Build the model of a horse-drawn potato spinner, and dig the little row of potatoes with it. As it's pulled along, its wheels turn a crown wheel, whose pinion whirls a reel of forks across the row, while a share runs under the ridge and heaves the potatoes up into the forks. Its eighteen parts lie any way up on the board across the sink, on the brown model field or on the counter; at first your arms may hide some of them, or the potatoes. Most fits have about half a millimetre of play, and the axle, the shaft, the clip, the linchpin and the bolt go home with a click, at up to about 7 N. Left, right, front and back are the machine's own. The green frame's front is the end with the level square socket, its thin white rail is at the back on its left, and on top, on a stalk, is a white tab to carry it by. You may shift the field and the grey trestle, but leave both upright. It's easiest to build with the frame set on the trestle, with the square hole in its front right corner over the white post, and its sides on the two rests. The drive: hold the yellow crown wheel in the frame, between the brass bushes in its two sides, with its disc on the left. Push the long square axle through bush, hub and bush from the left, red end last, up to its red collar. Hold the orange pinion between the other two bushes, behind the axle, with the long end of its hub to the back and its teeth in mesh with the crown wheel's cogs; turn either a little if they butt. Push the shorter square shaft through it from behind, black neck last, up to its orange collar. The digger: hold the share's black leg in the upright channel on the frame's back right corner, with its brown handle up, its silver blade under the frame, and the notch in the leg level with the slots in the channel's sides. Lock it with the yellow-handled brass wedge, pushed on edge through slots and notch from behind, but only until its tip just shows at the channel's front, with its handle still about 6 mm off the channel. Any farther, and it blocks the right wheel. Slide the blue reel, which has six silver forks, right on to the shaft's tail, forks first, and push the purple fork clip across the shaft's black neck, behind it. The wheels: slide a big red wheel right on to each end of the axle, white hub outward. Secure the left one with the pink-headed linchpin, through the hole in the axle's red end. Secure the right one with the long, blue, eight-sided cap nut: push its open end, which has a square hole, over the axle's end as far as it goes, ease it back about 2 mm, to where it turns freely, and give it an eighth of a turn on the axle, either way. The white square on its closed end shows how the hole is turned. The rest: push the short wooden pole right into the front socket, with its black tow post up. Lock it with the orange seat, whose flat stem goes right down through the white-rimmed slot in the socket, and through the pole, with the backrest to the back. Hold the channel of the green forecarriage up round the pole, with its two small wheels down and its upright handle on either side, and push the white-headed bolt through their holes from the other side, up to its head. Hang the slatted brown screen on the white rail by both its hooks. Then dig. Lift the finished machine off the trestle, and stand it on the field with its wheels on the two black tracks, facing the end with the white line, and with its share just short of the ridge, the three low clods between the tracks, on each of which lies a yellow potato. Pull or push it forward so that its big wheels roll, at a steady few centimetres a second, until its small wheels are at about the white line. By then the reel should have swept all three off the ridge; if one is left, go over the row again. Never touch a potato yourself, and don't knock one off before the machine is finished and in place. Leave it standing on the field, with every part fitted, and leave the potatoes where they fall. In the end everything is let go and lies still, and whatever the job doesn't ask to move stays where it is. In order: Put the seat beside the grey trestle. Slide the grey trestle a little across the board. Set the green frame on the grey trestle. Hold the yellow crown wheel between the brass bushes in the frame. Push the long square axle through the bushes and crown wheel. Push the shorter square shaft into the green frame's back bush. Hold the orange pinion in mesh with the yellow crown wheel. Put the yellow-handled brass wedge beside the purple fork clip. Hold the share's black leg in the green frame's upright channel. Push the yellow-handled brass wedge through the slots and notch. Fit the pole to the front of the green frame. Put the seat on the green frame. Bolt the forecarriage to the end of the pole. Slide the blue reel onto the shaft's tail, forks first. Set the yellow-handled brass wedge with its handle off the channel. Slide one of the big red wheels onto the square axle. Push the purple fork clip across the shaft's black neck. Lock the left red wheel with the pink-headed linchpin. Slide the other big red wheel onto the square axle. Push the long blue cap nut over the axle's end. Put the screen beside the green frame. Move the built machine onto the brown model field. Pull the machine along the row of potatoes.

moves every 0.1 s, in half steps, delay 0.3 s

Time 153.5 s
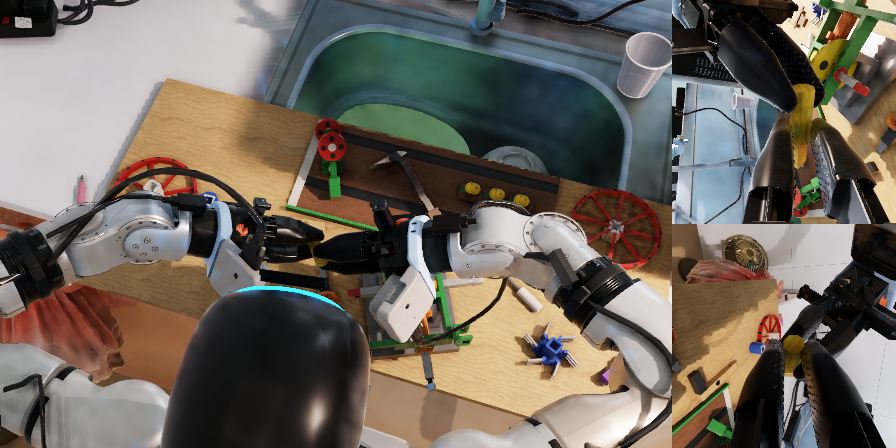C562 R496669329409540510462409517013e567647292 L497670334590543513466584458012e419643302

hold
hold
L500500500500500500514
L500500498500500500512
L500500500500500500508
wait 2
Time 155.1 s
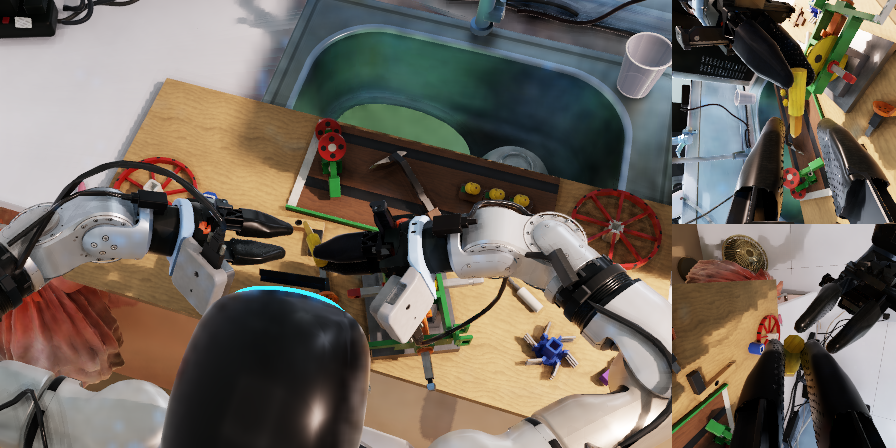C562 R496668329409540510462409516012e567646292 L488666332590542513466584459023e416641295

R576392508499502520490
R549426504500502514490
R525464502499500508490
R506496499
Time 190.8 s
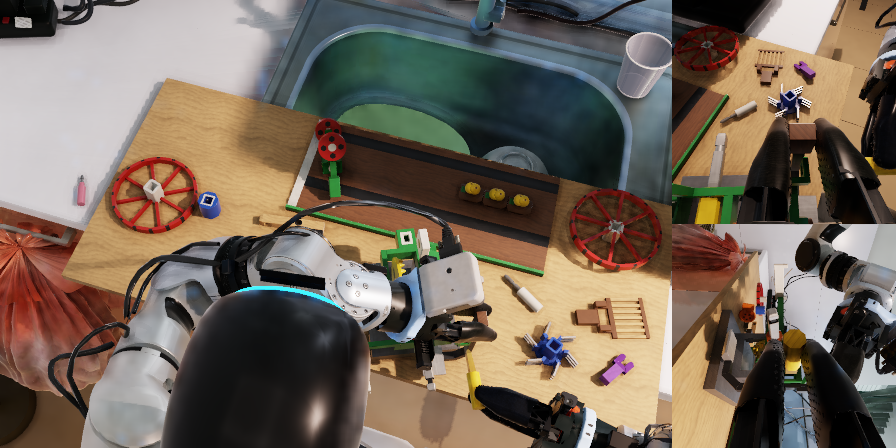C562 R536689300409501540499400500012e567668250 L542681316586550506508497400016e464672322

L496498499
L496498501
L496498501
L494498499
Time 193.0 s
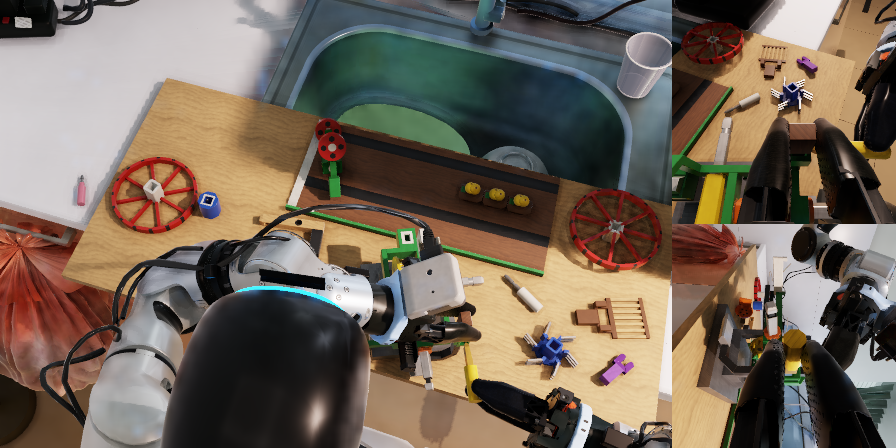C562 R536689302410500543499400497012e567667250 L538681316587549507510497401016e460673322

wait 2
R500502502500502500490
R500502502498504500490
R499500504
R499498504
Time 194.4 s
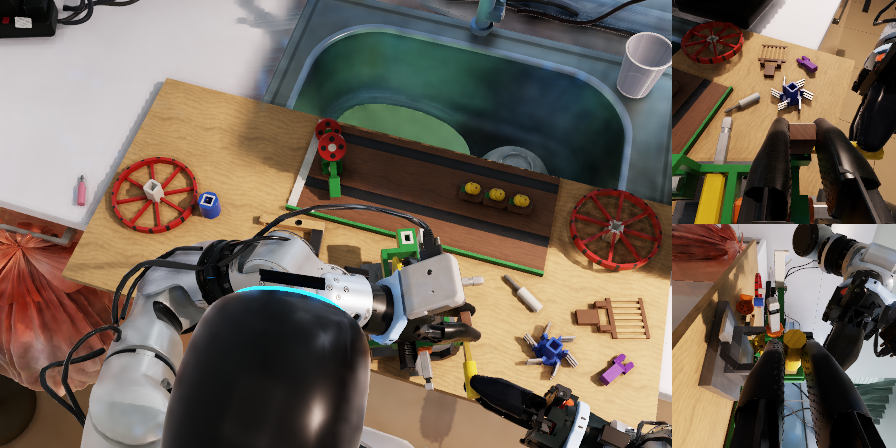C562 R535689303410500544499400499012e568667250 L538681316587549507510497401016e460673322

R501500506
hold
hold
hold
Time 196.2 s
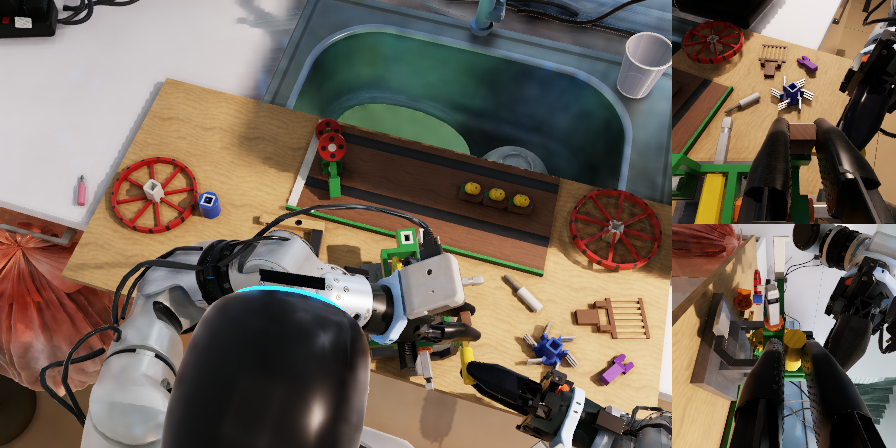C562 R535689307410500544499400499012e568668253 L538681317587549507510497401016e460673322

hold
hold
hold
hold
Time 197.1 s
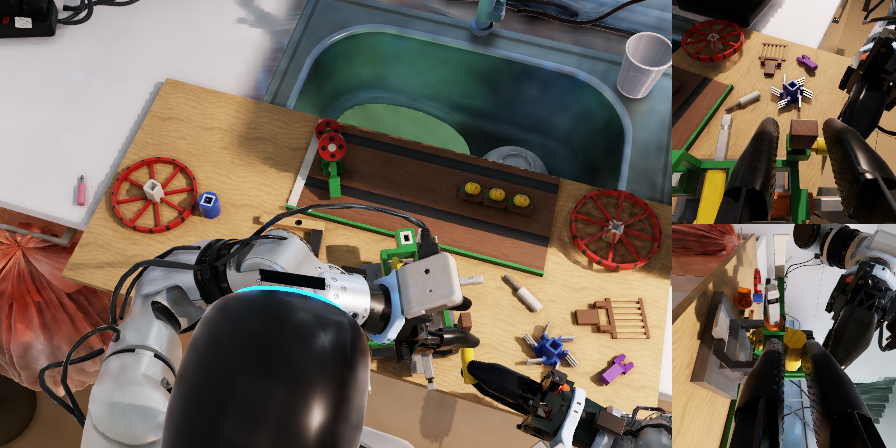C562 R535689307411500545499400498012e568668253 L536681317586550507510497401030e459673322

L487492496
L485492496
L486490498
L485490496
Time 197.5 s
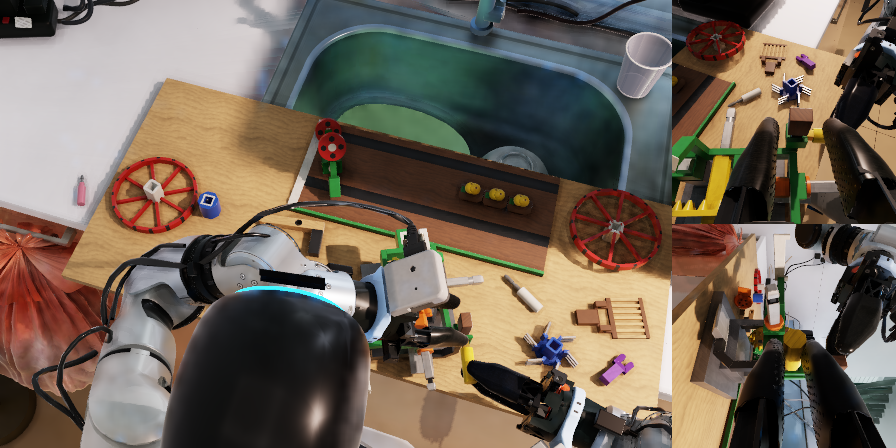C562 R535689307411500545499400498012e568668253 L533679316587550507510497401030e457672322

L488492498
L493496497
hold
hold
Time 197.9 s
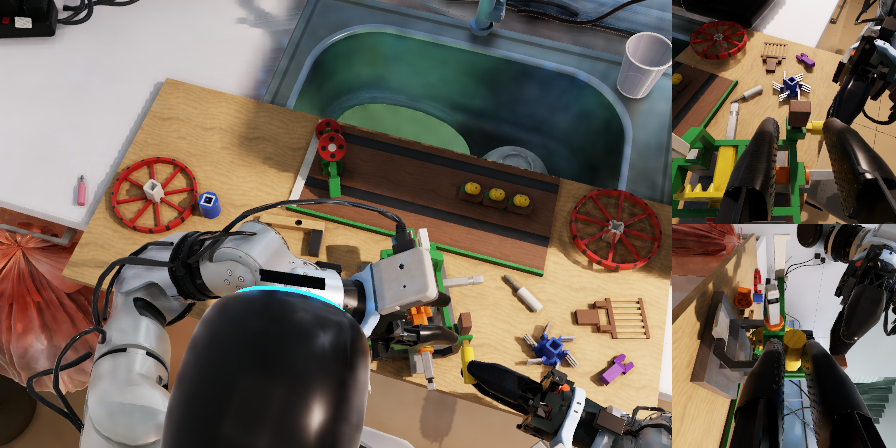C562 R535689307411500545499400498012e568668253 L531677316587550507510497401030e455671323

hold
R498500502
hold
hold
hold
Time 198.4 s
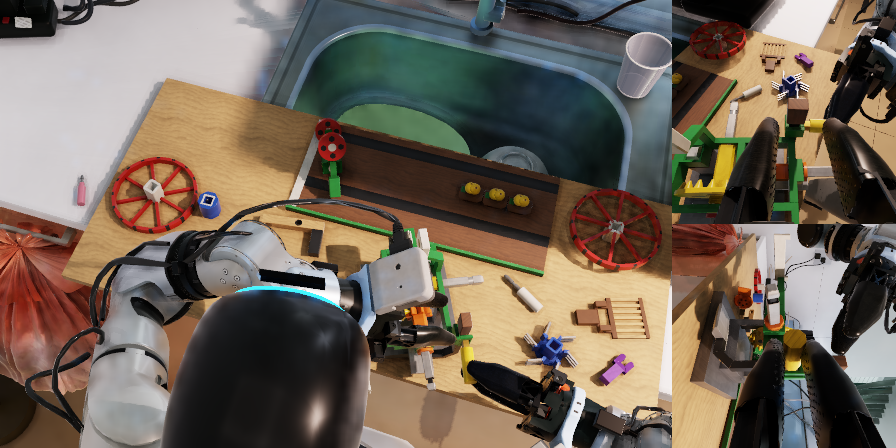C562 R535689307411500545499400498012e568668253 L530677316587549507510497401030e454671323

hold
hold
L493494507505508505500
L488488512512516510500
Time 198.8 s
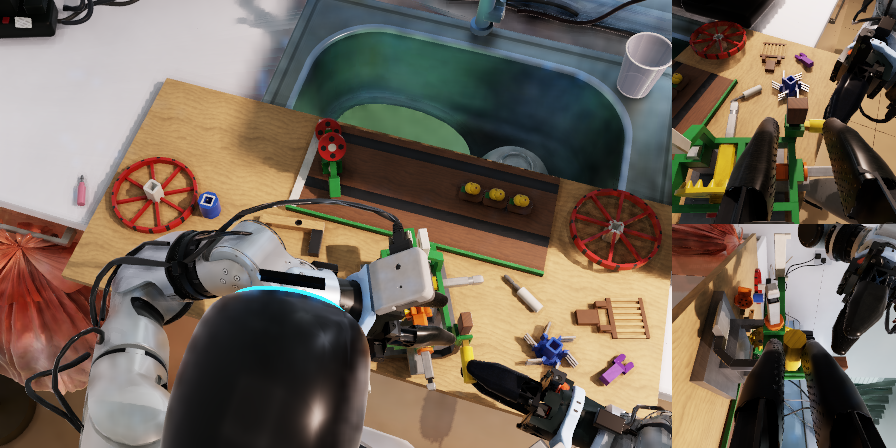C562 R535689307411500545499400498012e568668253 L530677316587550507510497401030e454670323

R500500500500500500516 L474474529524532522500
R500500500500500500516 L464468540533544531500
R515500491500500500512 L454466552538550536500
R531500481 L449470559541550538500e459386495
R542504475 L451488561543552540520e461404486
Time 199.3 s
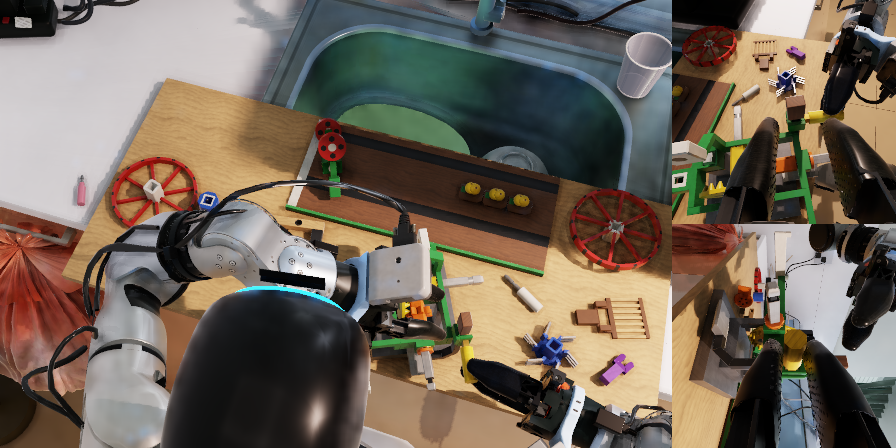C562 R535689307411500545499400498015e568668253 L528674316584554500497505400030e454665325

R544506474 L452510554543558542520
R529508481e511470506 L452530554543560542510
R514508486e509476507 L449536559545558541500
R503504491 L447540559547558541500
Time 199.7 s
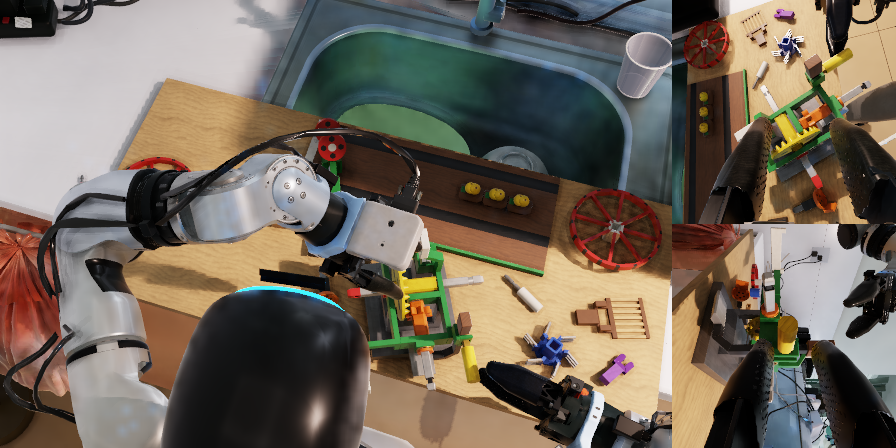C562 R540688305411499546499400496027e569666253 L519667325566575490457526414044e448644325

R499502496 L447538561549558541500
R499502496 L447552561549560541500
R501504496 L447564559547560541500
R501502496 L447588557547562541500
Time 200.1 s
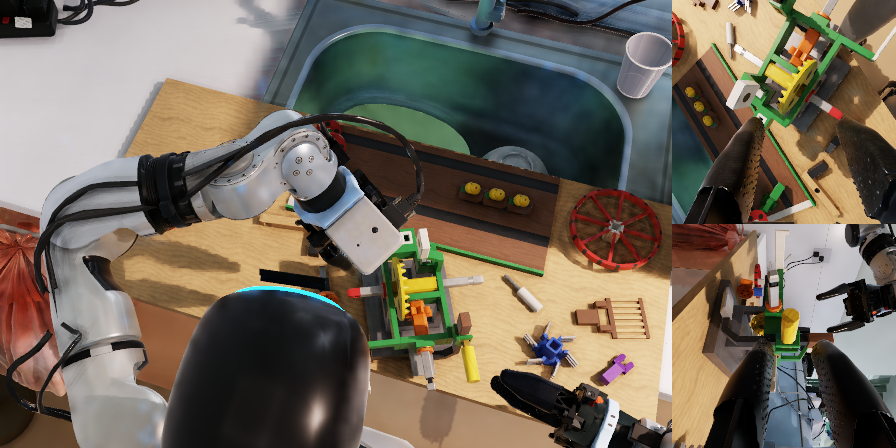C562 R543689304411500546498400496027e570663254 L511673332545589490426530440049e447640324

R501502496 L449600557547560541500e507512503
L452604554545558539500e507514505
L450600551543556540500
Re503490506 L467564534527534526500
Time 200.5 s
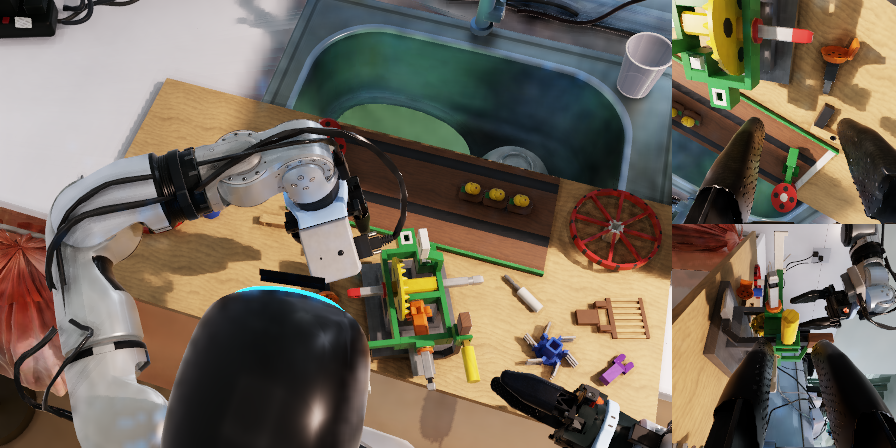C562 R543689304411500546499400497027e570663254 L501686343519598507403520485049e448643325

Re503490506 L483528519514516514500
L495504509
L497502507
L499500504
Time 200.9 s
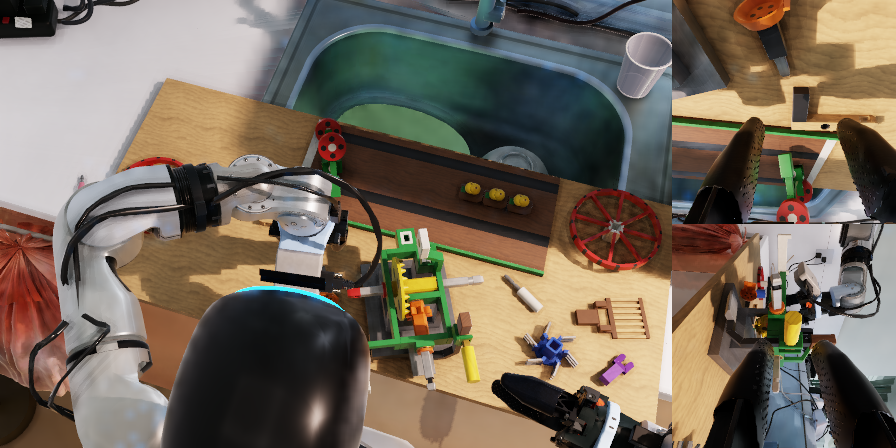C562 R543690303411501545498400498027e570662254 L494701349505597523401502516049e449646325

L497500505
hold
hold
hold
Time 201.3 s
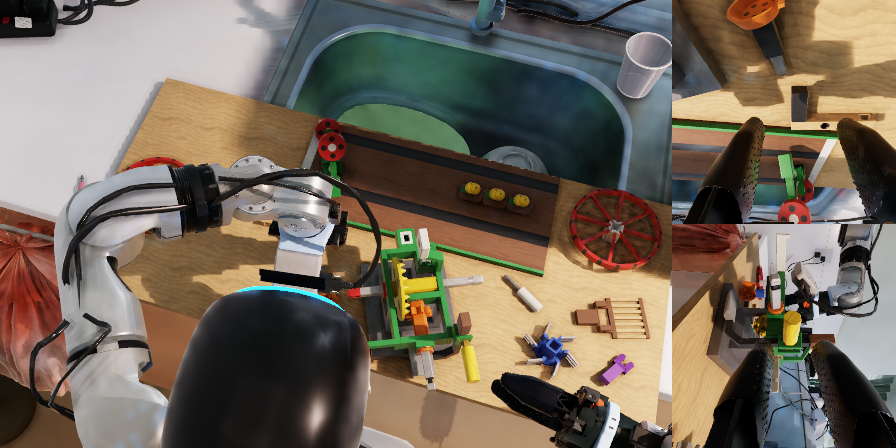C562 R543689303411500545498400498027e570661254 L494701350505597524401501517049e449646325

L501506504500498500487
L501512504500498500487
L501524508500500502493
L502530510
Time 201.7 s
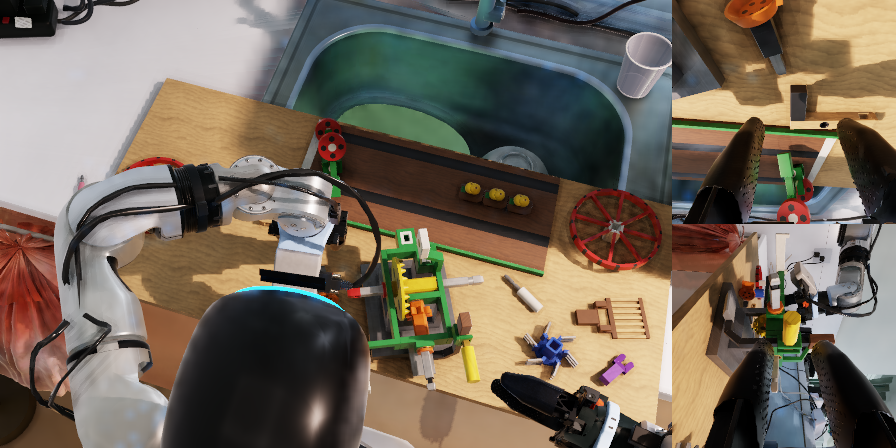C562 R543689303411500545499400498027e570661254 L494701350505597525401500517047e449646326

L500522510
L499518508
L501518506
L501520506
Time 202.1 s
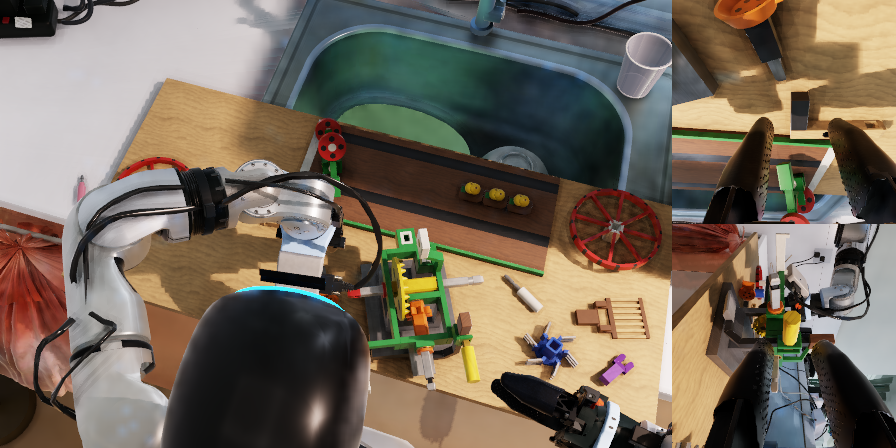C562 R543689303411500545499400498027e570661254 L494705351504597525401500516037e451648326

L501516506
L501514504
L503514504
L501516504
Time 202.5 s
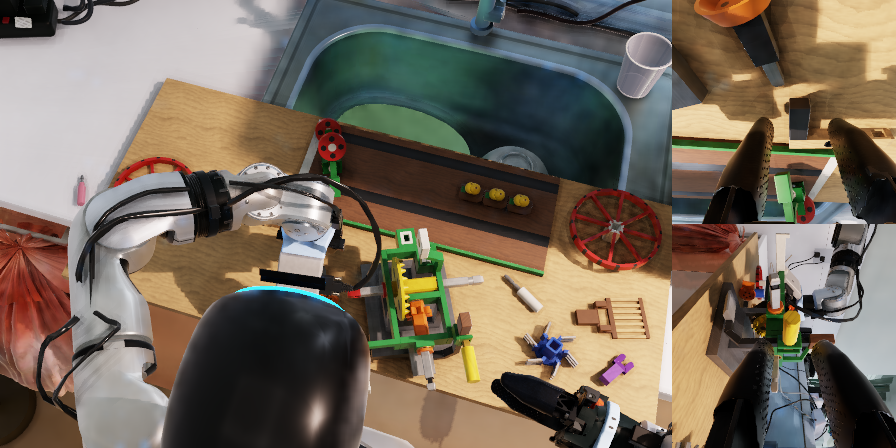C562 R543689303411500545498400498027e570661254 L494708352504597525401500516037e451650326

L501514504
L500508502502500502463
L500504500502500502463
L500502500500500502479
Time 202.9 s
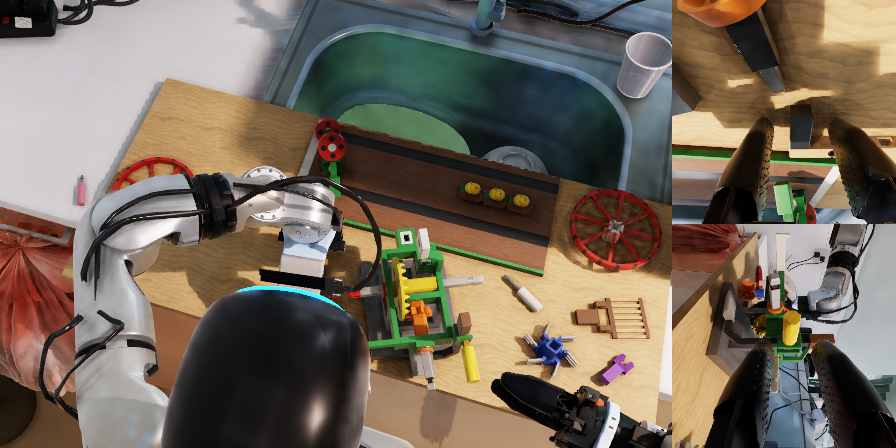C562 R543689303411500545498400498027e570661254 L494711353504597525401500516037e452651326

L500502500500500500488
L500502498500500500488
L502502498500500500488
hold
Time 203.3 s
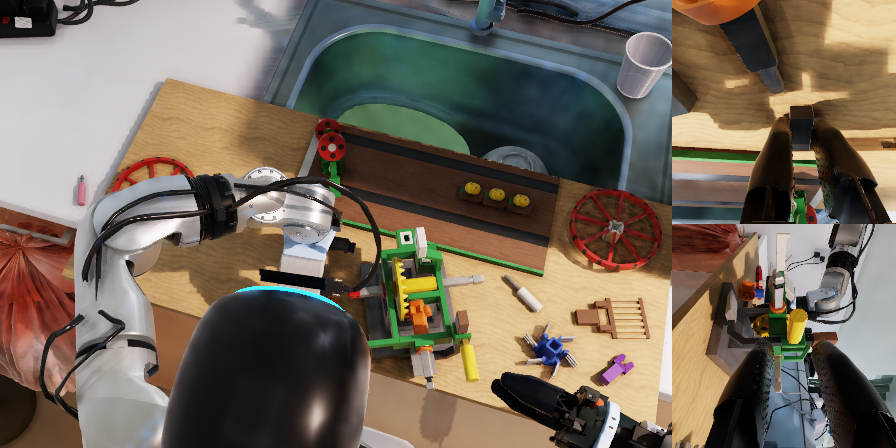C562 R543689303411500545498400498027e570661254 L494711353504597525401499517014e452651326

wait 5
L500490500
L500478500
L502454500498498498490
L504434499495494495490
L517432503483482481490
L522440509471472470490
L529448516461460460490
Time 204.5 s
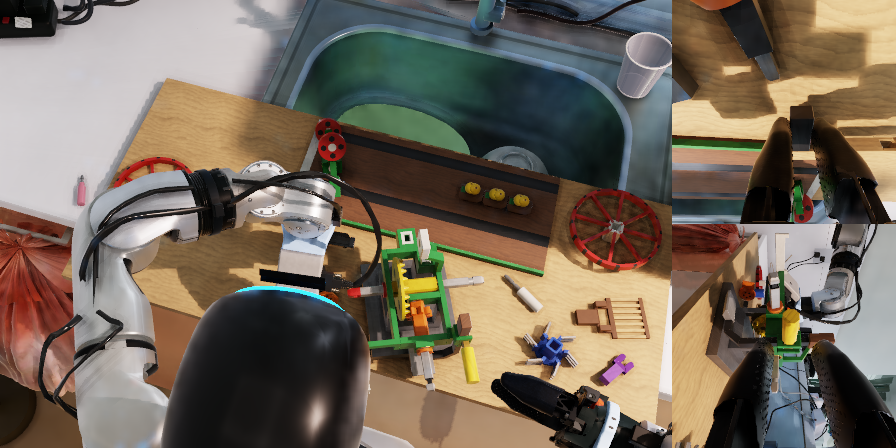C562 R543689303411500545498400498027e570661254 L494707354502597526401498516014e452649326

L537450516456454453490
L539454518453450449490
L538458520451448449490
L538462522451448449490
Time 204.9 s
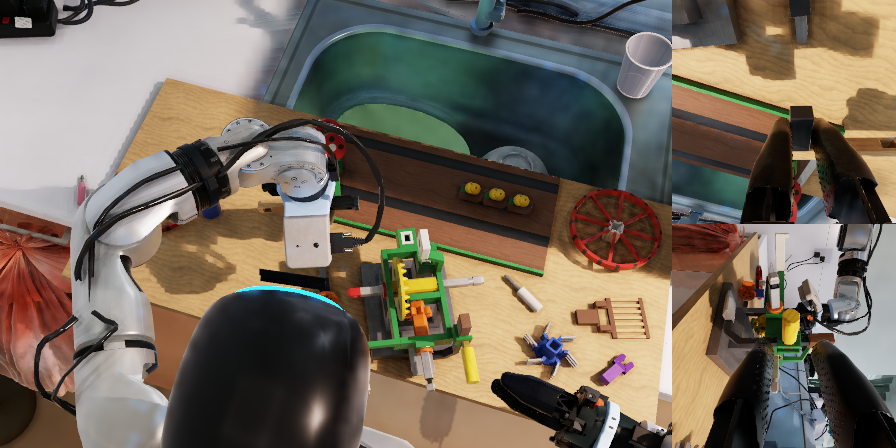C562 R543689303411500545498400498027e570661254 L497698356514598511401515495014e453647326

L536464524453446447490
L533466527453446447490
L533468527453446449490
L533468529455446449490
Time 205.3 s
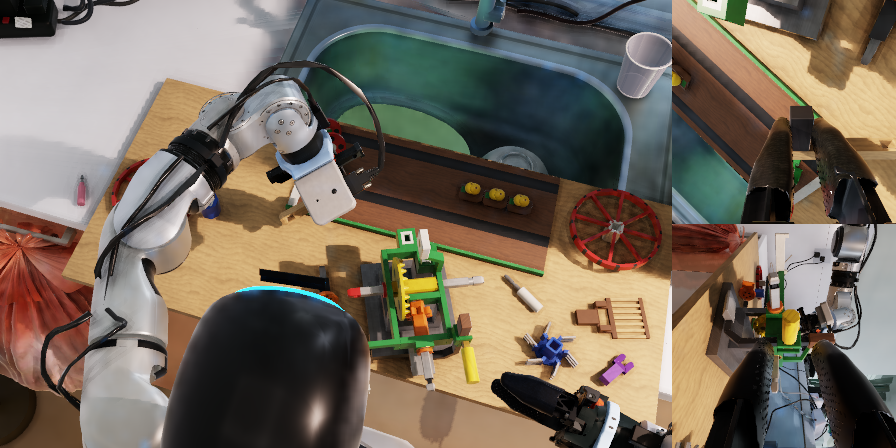C562 R543689303411500545498400498027e570661254 L504693359540591491416533457014e459651327

L528470532455446451490
L533476529453448451490
L535480529453450451490
L535486529453450451490
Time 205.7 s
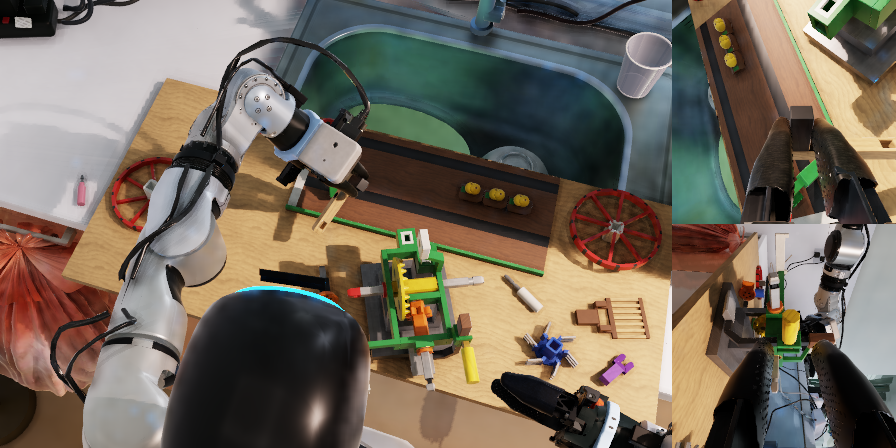C562 R543689303411500545498400498027e570661254 L509689363569572487447536423014e465656326

L533488529455448451490
L531490527458450454490e558504484
L521492531461450458490
L506486527479468473490
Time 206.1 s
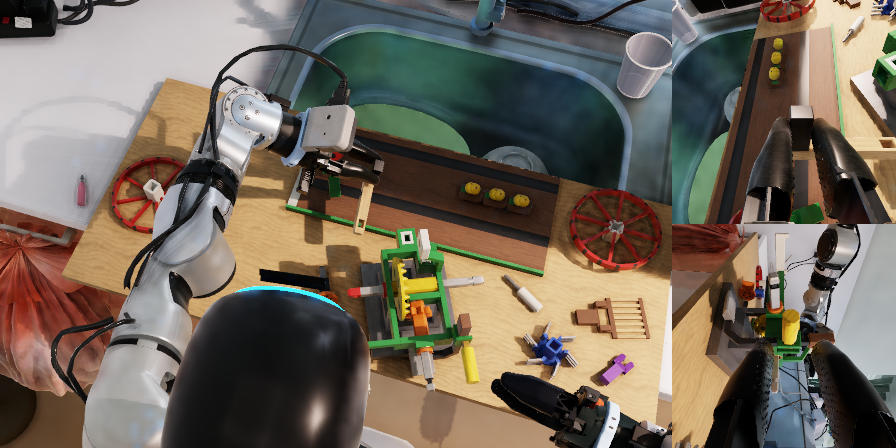C562 R543689303411500545498400498027e570661254 L515688368589546495484519403014e467660325

L502488514492486487490
L501490506
L502492502
L504492501
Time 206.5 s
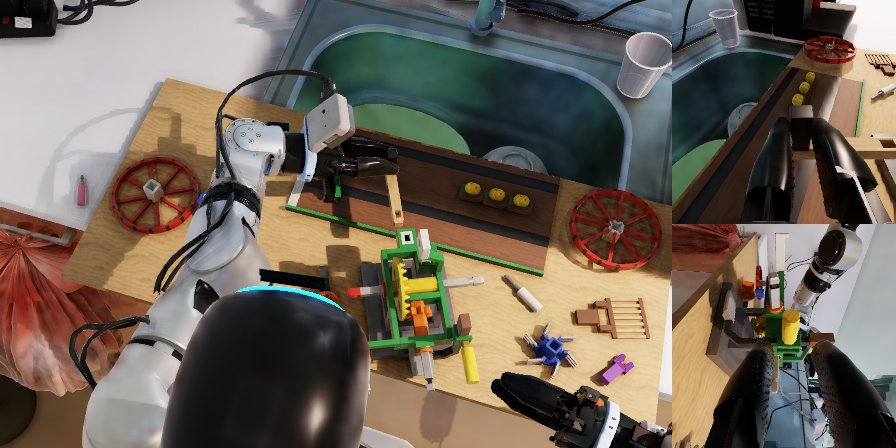C562 R543689303411500545498400498027e570661254 L519688372596526510511498401014e475661323

L504490501
L502492502
L502494502
L502494502
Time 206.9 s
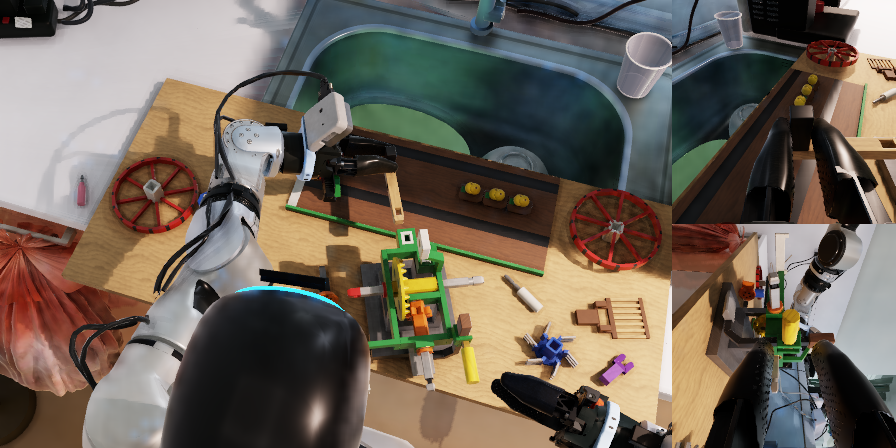C562 R543689303411500545498400498027e570661254 L519688372596525511513497401014e475661323

L498496502
hold
hold
hold
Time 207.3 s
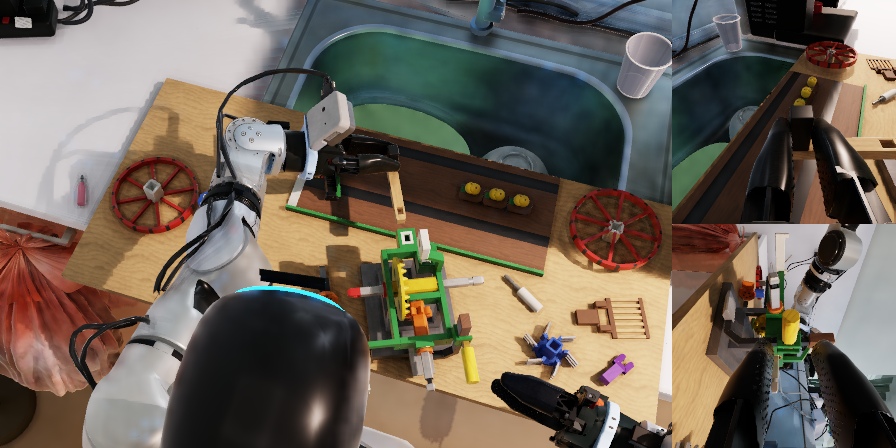C562 R543689303411500545498400498027e570661254 L520687372596525511512498401014e475661323

hold
L502500498
hold
L503500493
L507500491500502500490
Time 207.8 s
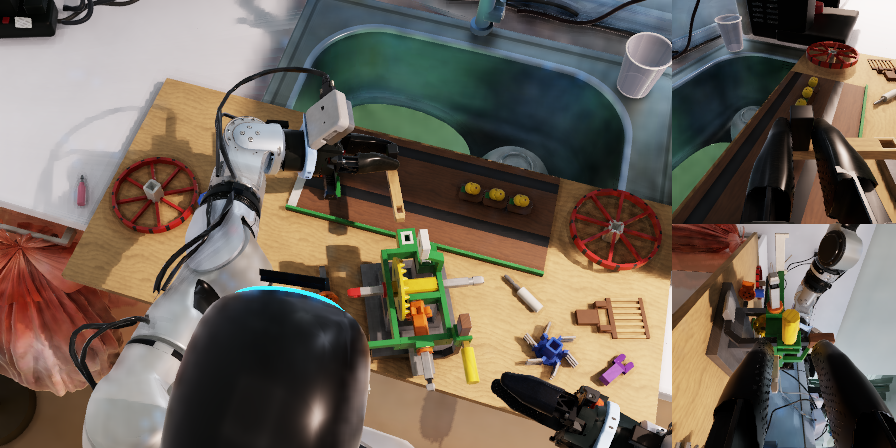C562 R543689303411500545498400498027e570661254 L519687372596525511512499401014e475660323

L506500489
L503500491
L503500491
L501502492
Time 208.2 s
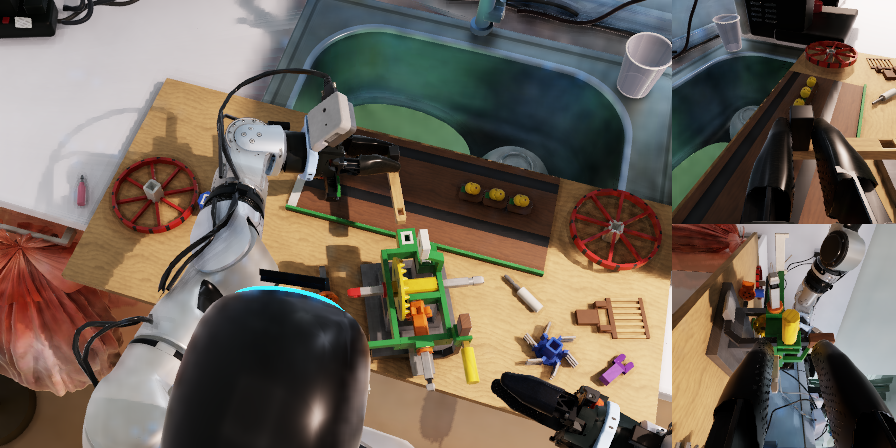C562 R543689303411500545498400498027e570661254 L520687371596526511512499401014e476660323

L500502490
L501502492
L501502494
L501500496
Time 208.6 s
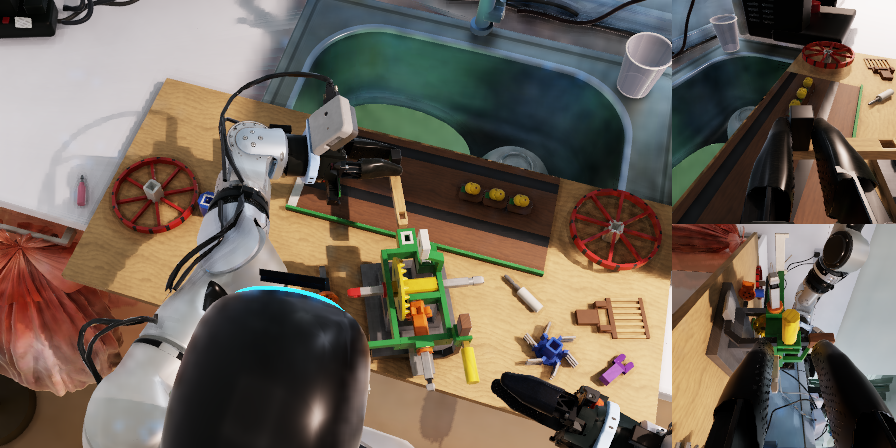C562 R543689303411500545498400498027e570661254 L520687370596526511511499401014e478659322

L501502496
L501502496
hold
hold
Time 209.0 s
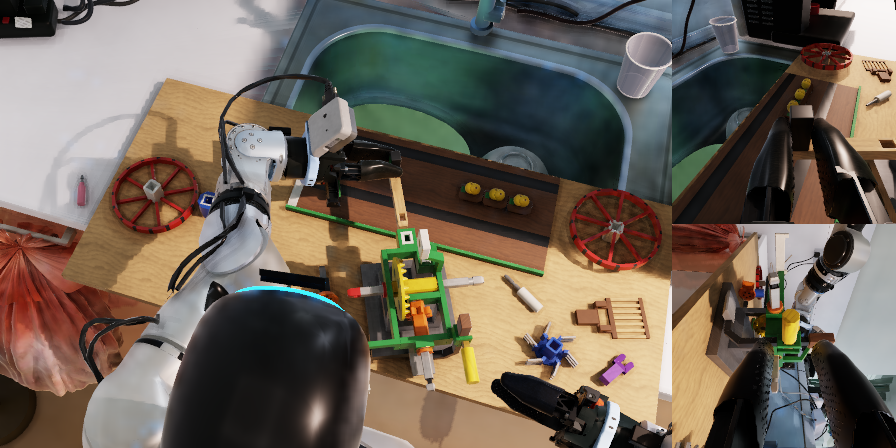C562 R543689303411500545498400498027e570661254 L520686370596525511512499401014e479659322

hold
L500500498500502500490
hold
L502500498500504500490
L502500500500504500490
L502502500500506502490
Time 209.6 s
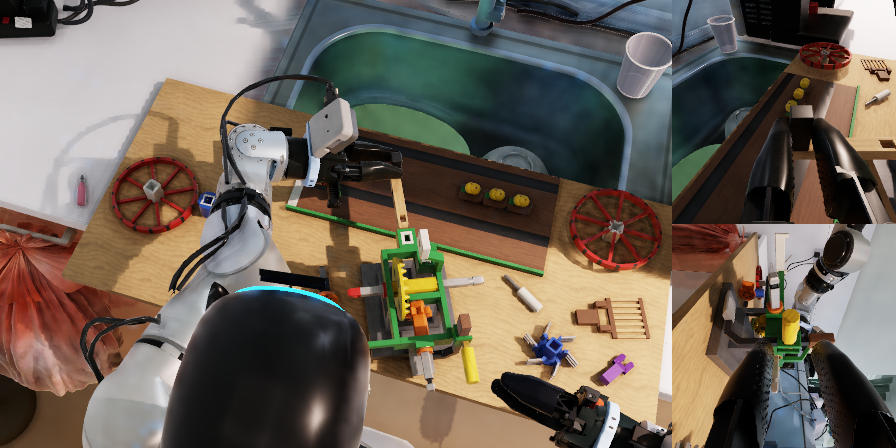C562 R543689303411500545498400498027e570661254 L520687369596525510511499401014e479659321

L504504499500508502490
L504504499500508502490
L506502499500508502490
L506500497500508502490
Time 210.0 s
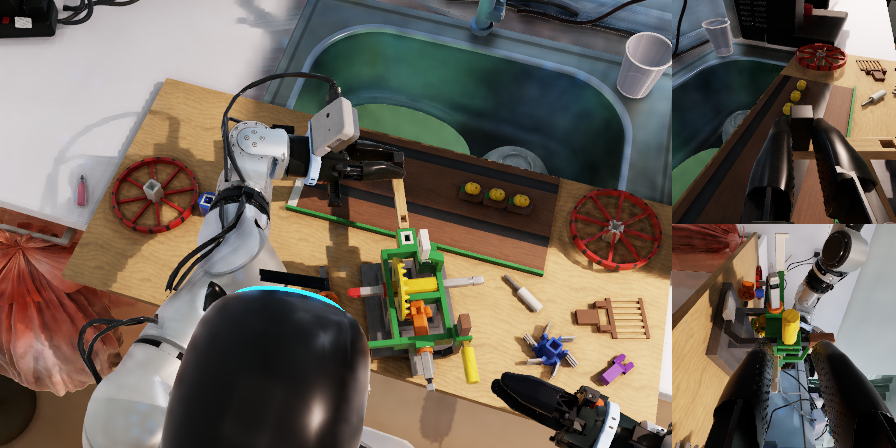C562 R543689303411500545498400498027e570661254 L521686369597525507508500400014e478660322

L506502497500508502490
L506502497498508502490
L506500499498508500490
L508498497500508500490
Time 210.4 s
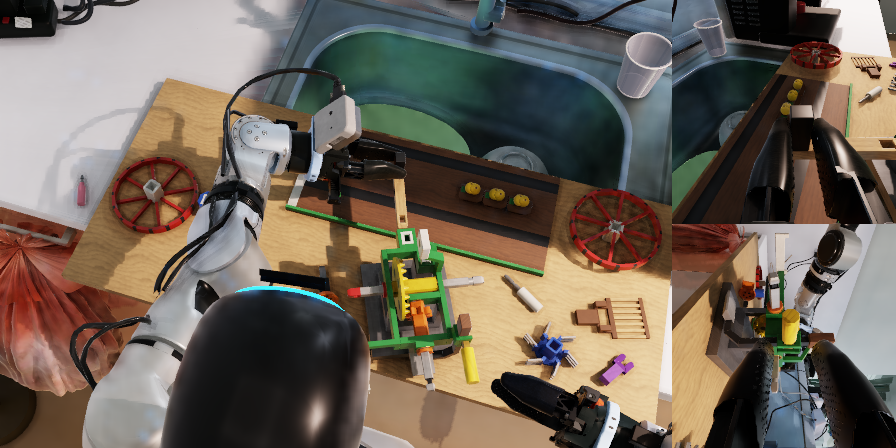C562 R543689303411500545498400498027e570661254 L522686369597525503503500400014e474661323

L511496494500508500490
L509496492
L502498498
L498496500
